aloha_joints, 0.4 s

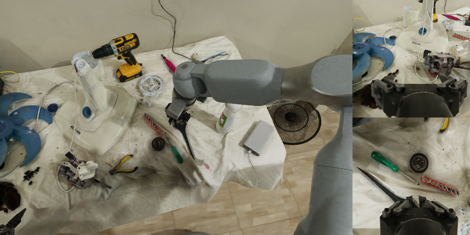R joints -134 -70 83 87 28 -2 -54, 520 -37 56, 9 18 -98, 64 74 19, 14. L joints 143 -52 -113 -120 -52 34 51, 299 475 165, 75 -28 -60, -36 -93 -1, 102. Camera 95 33 846, 50 -10 -86, -19 -98 0
[2.500, -0.911, -1.980, -2.102, -0.905, 0.602, 0.897, 1.00, -2.334, -1.227, 1.448, 1.516, 0.496, -0.027, -0.940, 0.14]

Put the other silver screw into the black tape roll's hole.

[2.500, -0.911, -1.980, -2.102, -0.905, 0.602, 0.897, 1.00, -2.379, -1.238, 1.435, 1.321, 0.412, 0.222, -1.053, 0.14]
